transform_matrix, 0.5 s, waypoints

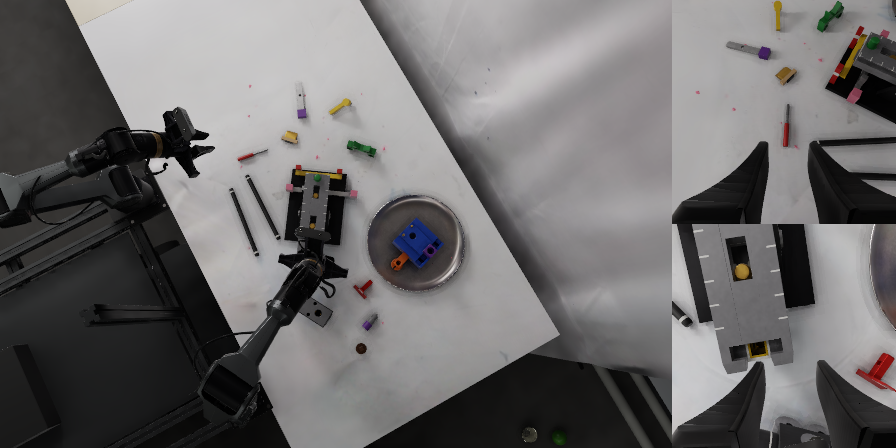R 333 -90 118, 23 20 -95, 74 -67 4, 37. L 230 275 206, 67 -5 -74, -8 -100 0, 29. Camera 310 -223 1442, 8 14 -99, 88 -48 0
right matrix: 0.628 0.744 0.230 0.333 0.717 -0.667 0.202 -0.090 0.303 0.038 -0.952 0.118; gripper: 0.037
left matrix: 0.741 -0.078 0.667 0.230 -0.060 -0.997 -0.050 0.275 0.669 -0.003 -0.743 0.206; gripper: 0.029

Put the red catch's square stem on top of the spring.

right matrix: 0.687 0.258 0.679 0.381 0.192 -0.966 0.173 -0.206 0.701 0.011 -0.714 0.089; gripper: 0.038
left matrix: 0.741 -0.077 0.667 0.230 -0.059 -0.997 -0.049 0.276 0.669 -0.003 -0.743 0.206
